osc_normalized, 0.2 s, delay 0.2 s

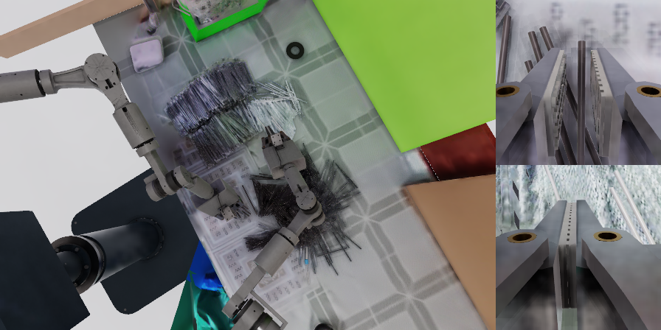R 632 36 22, 16 69 -71, 97 -23 0, 0. L 409 -124 28, 13 -42 -90, -99 -1 -14, 13. Camera 466 -110 1049, 5 9 -99, 84 -54 -1

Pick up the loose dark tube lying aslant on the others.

[0.000, 0.000, 0.000, 0.000, 0.000, 0.000, 1.00, 0.000, 0.001, -0.006, 0.000, 0.000, 0.000, 0.64]
